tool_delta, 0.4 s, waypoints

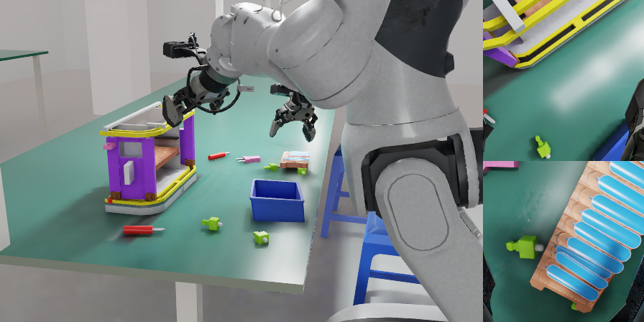R 131 370 1459, -25 92 29, 94 16 30, 100. L -107 236 1123, -46 70 55, 76 -1 64, 102. Camera 452, 0 29 96, 100 0 0

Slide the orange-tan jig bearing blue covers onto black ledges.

R492523522469483544501 L500500500500500500500
